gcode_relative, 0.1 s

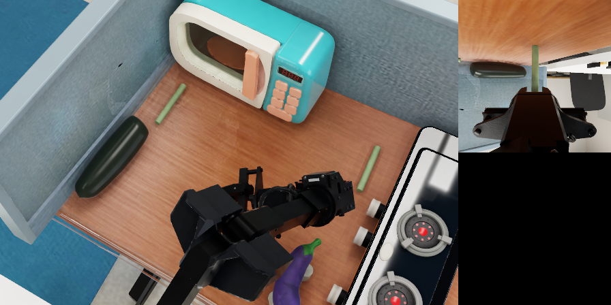R 288 33 72, -43 83 -34, -89 -46 -1, 20. Camera -11 -160 857, 42 25 -87, 51 -86 0

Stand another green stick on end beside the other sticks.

G91 G1 X0.3 Y0.5 Z0.9 A0.3 B-0.2 C0.0 S21.7
